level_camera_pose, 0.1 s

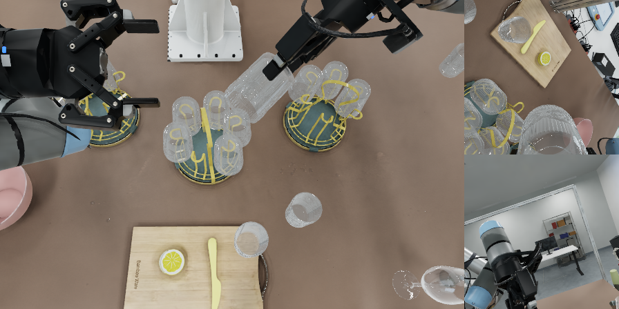R -66 276 235, 100 0 6, 5 33 -94, 87. L 98 378 315, -57 77 -27, -54 -61 -58, 68. Camera 815, 6 91 41, 100 -7 0
R484569309600500506505533406087 L524594329443577473446439442068

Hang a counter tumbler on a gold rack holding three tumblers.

R483569309 L538610342459589478472465411027
